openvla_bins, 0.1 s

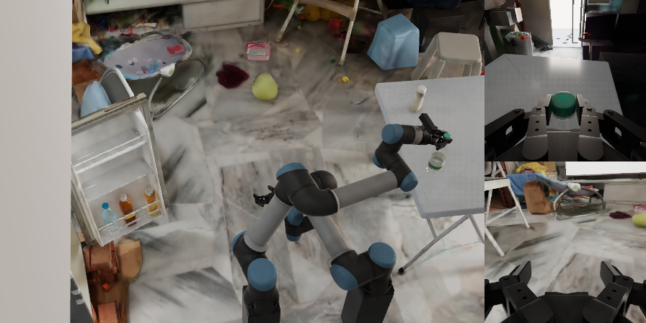R 102 153 3111, -55 -41 73, 82 -40 40, 85. L 822 -98 2436, 89 3 45, 28 75 -60, 30. Camera 2800, 0 -65 -76

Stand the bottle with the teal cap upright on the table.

128 128 128 128 128 128 255 128 128 128 128 128 128 0
